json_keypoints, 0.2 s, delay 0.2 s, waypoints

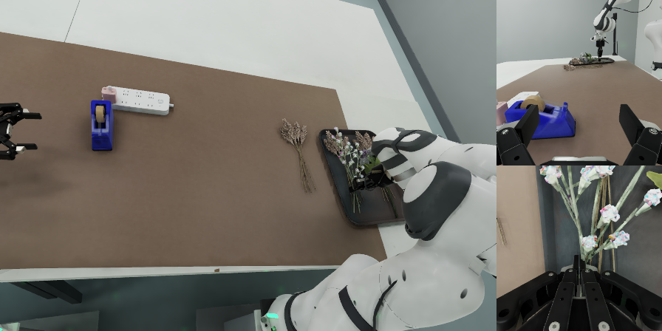R 389 -668 31, 8 19 -98, 12 -98 -18, 4. L 455 305 127, 11 -99 0, -99 -11 -8, 88. Camera -36 -5 851, 49 -27 -82, -8 -96 27
{"right": {"points": [380.3, -690.8, 148.8, 388.1, -656.0, 33.6, 390.9, -679.6, 29.2]}, "left": {"points": [442.0, 424.2, 126.5, 401.6, 299.0, 122.7, 508.8, 310.9, 130.9]}}

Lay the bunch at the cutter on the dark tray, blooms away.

{"right": {"points": [380.0, -690.1, 152.6, 387.1, -645.9, 39.3, 392.1, -685.7, 31.5]}, "left": {"points": [442.2, 424.1, 126.2, 402.4, 298.8, 122.2, 509.1, 311.0, 130.7]}}
